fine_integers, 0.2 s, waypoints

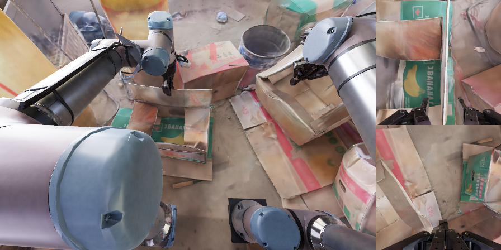R 472 -366 505, 14 14 -98, 3 99 15, 0. L 543 108 354, -6 1 -100, 99 -10 -6, 50. Camera 82 0 945, 42 3 -91, 3 -100 -1
47176,-36579,50493,609,29939,2235,28,54272,10766,35385,-22956,-20749,529,5021

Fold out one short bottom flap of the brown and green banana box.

47207,-36610,50458,575,29922,2215,4,54401,10769,37987,-22999,-20803,540,4975
